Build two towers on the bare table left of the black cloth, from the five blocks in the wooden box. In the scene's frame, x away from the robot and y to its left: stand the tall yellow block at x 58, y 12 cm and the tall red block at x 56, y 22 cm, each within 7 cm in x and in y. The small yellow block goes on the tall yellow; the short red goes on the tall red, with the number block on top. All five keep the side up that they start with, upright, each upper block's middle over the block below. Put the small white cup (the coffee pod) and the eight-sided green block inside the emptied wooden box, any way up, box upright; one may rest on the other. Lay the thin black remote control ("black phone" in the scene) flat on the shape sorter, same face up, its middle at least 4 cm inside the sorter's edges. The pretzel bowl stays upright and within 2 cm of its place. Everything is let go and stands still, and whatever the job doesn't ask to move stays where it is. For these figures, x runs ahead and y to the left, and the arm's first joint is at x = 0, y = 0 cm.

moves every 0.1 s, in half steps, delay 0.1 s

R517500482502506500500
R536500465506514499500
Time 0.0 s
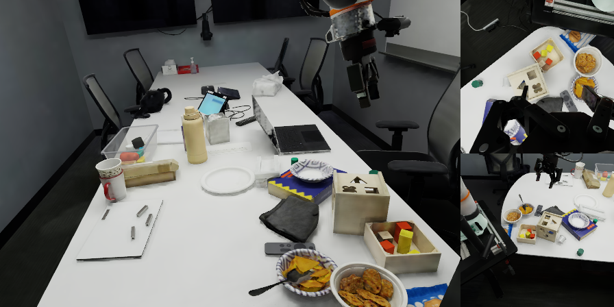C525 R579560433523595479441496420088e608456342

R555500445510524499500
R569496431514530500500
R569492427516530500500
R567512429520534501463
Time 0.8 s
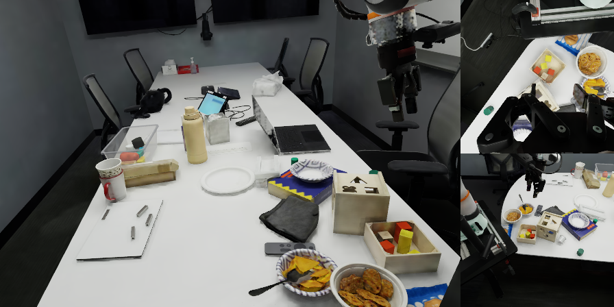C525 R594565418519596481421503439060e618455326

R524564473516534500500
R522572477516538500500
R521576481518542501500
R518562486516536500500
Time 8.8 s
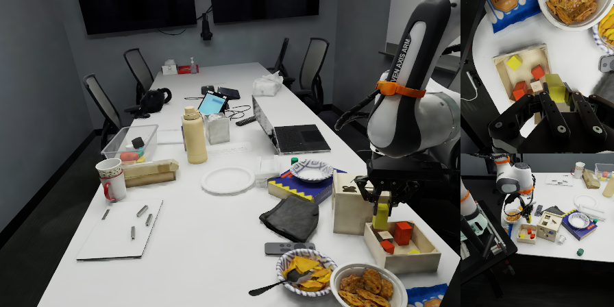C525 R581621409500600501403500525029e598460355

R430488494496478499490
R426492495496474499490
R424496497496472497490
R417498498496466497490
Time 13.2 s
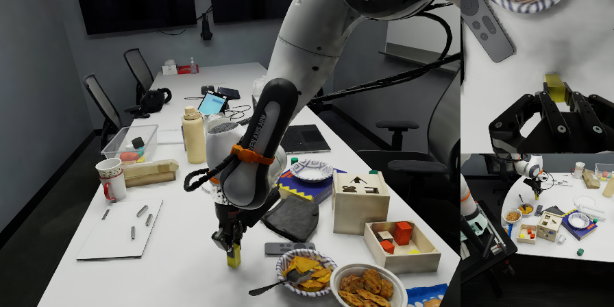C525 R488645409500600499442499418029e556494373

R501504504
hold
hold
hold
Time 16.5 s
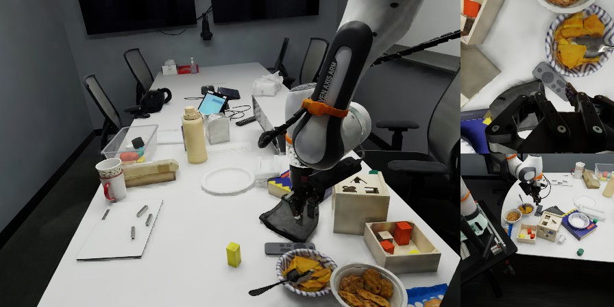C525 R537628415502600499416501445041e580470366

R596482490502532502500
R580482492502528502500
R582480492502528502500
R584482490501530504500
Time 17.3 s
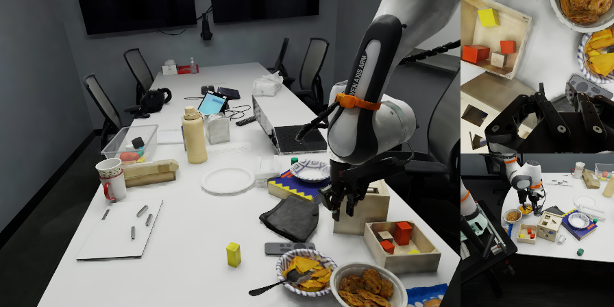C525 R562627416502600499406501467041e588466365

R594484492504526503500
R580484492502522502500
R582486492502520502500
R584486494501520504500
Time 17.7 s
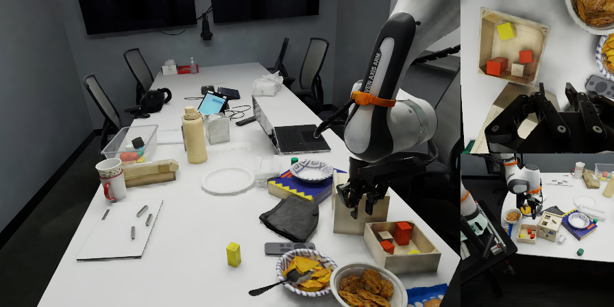C525 R574627417502600499402502478041e593465366

R594488496503522505500
R578488493504518503500
R578492493504518503500
R574498491502516502500
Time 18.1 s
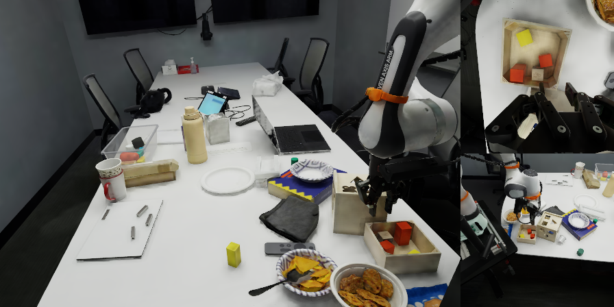C525 R586628418502600499401501488041e597465367

R576500493502516502500
R572502494502514502500
R548502493502510502500
R529512492502508502500
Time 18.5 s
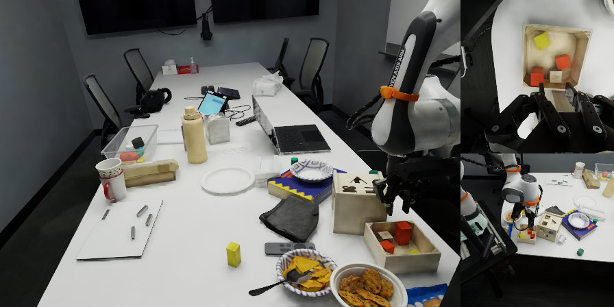C525 R597628418501600499400501495041e601465368

R515522492502506502500
R509528491
R509528491
R509526495502504502500
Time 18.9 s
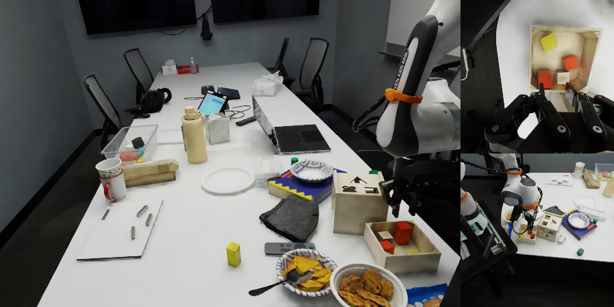C525 R601631417501600499400501497041e603466370

R508522499
R508520501
R508520503
R506518503502504500500
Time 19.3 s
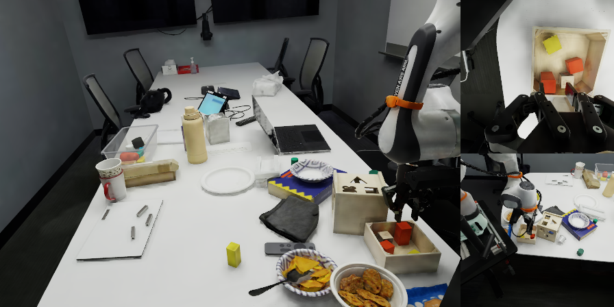C525 R602634417501600499400501498041e603468374

R504512503
R501508504
R499504504
hold
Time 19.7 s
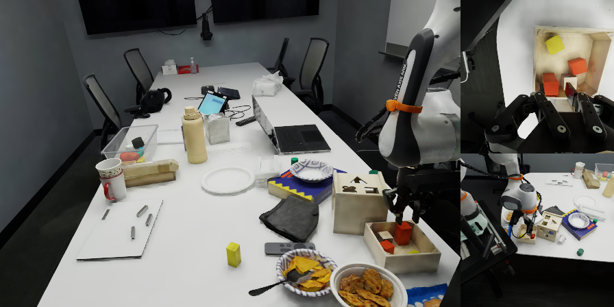C525 R603636417501600499400501499041e603470376

hold
hold
hold
hold
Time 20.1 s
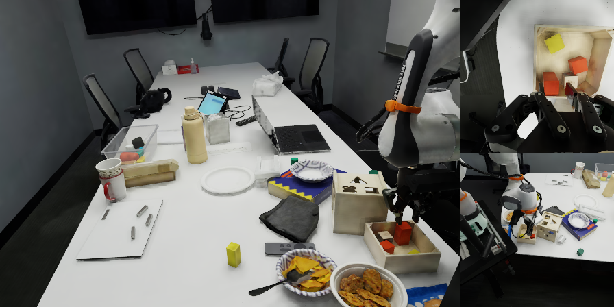C525 R603636417501600499400501500041e603470376

hold
hold
hold
hold
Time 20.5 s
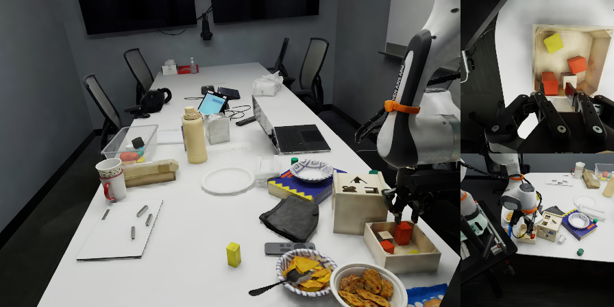C525 R602636417501600500400501500041e603470376

hold
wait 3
R500512500500498500500
R502524502500496500500
R504524503
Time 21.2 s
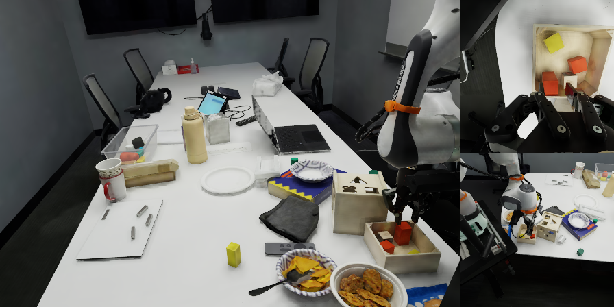C525 R603636417501600500400501499041e603471377

R504530503500496500500
R501530506500496500500
R499530506
R499526506500496502500
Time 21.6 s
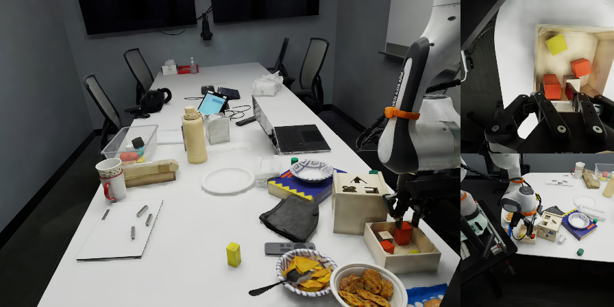C525 R603640417501600500400501498041e604473380

R499524506
R501524506
R501524506
R499522506
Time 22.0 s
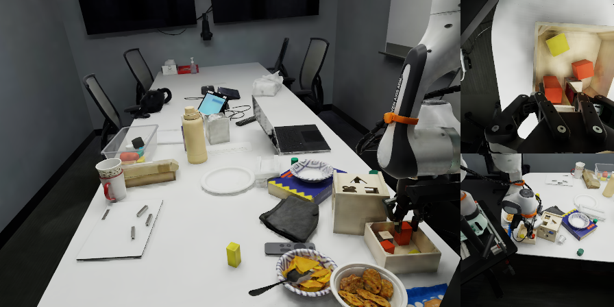C525 R603643417500600500400500497041e605476384

R499516506
R499510506
R499506506
R499504504
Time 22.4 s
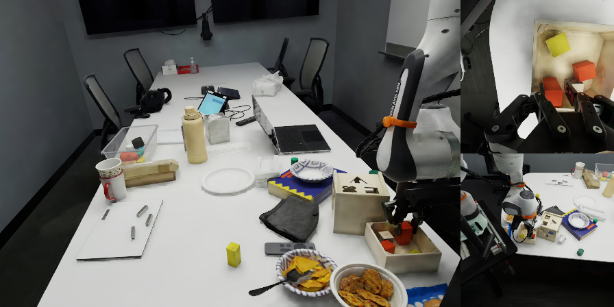C525 R603645417500600500400500497041e605478386

R499502504
hold
hold
hold
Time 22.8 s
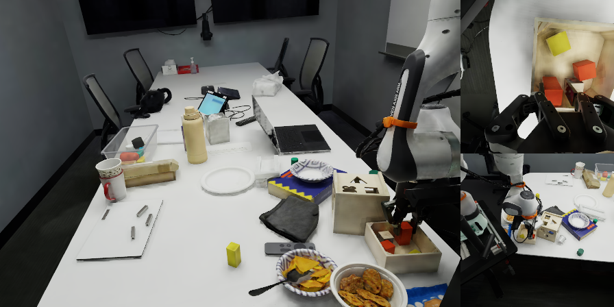C525 R603645417500600500400500496041e605478386

hold
hold
hold
R502500500500502498460
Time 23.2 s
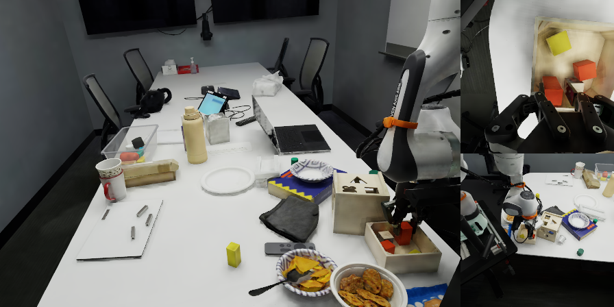C525 R603645418500600500400500495041e605478386

R502498500500502498460
R502498500500502498461
R500498500500500498471
R492482483500500498471
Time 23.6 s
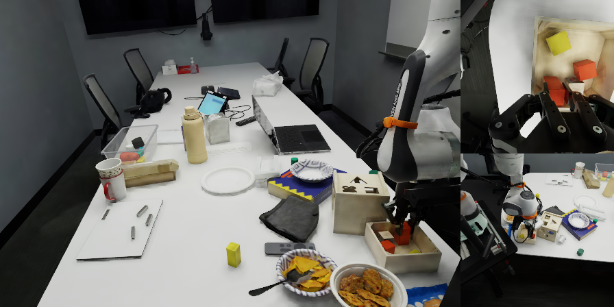C525 R603645418500600500400500496029e605478386

R485468463500500500471
R485424463
R489382468
R466358471500492500490
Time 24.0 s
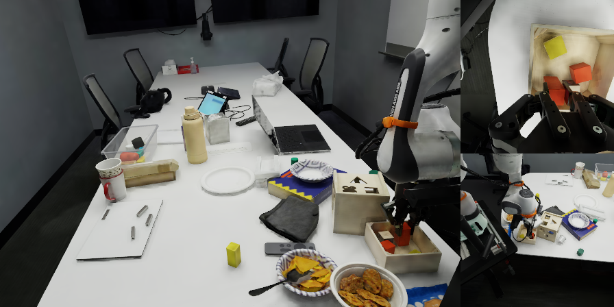C525 R602643416500600500400500496029e603475382

R440348469500484500490
R411378461500480502490
R398414453497480504490
R400448449497480504490
